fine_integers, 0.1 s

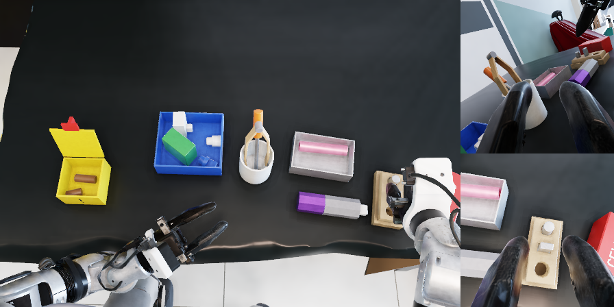R 352 -284 104, 70 9 -71, 19 -98 6, 26. L 237 1 92, 66 -72 20, -62 -67 -41, 21. Camera 91 -61 740, 37 9 -92, 24 -97 0
35213,-28410,10380,-28691,-3163,-11938,2594,23650,144,9151,14677,-10689,21709,2134

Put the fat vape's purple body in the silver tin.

34753,-26856,11274,-28540,-5846,-10837,2634,23675,150,9165,14672,-10681,21706,2218
